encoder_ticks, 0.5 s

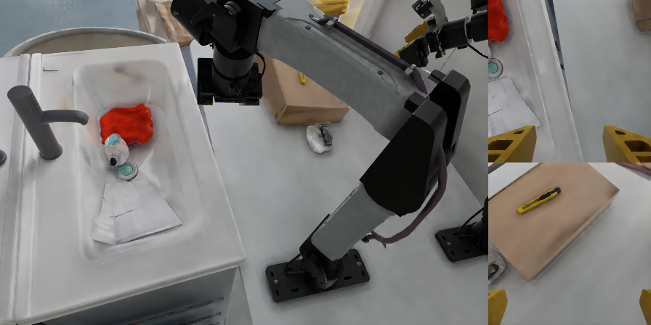R joints -3 92 77 -38 -32 -33, 417 -125 214, 55 51 -66, 67 -74 -2, 94. L joints 35 85 88 -76 17 42, 280 333 234, 40 -6 -92, -16 -99 0, 47. Camera -169 448 670, 56 -21 -80, -23 -97 9
2019,3092,2929,1621,1688,1675,94,2442,3014,3053,1183,2236,2521,47

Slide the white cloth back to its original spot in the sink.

done
